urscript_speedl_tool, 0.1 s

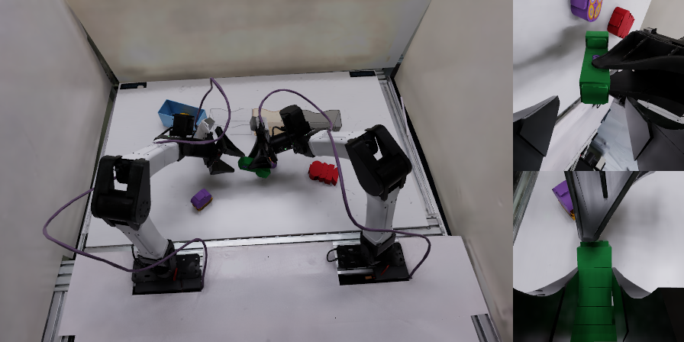R -37 827 491, -94 30 -18, -14 17 98, 32. L -88 815 488, 81 55 21, 50 -83 24, 72. Camera 936, -2 88 48, 100 2 0

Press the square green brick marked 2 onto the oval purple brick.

speedl(in_tool([0.000, 0.000, 0.000, 0.00, 0.00, 0.00]), a=5) # right
rq_move(206) # right
speedl(in_tool([-0.003, -0.001, 0.024, 0.00, 0.00, 0.00]), a=5) # left
rq_move(37) # left
